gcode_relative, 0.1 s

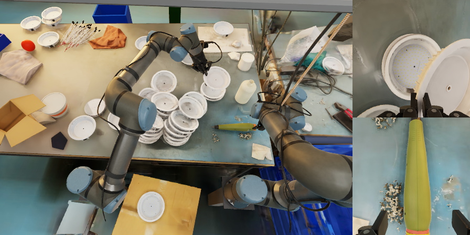R 386 -485 100, -1 34 -94, 100 2 0, 81. L 660 -198 195, -11 -44 -89, -23 -86 45, 9. Camera -107 -49 1074, 46 2 -89, 5 -100 1

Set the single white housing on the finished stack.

T1 G91 G1 X0.0 Y0.0 Z0.0 A0.0 B0.0 C0.0 S80.8
T2 G91 G1 X0.0 Y-0.6 Z-10.9 A0.0 B0.0 C0.0 S0.5
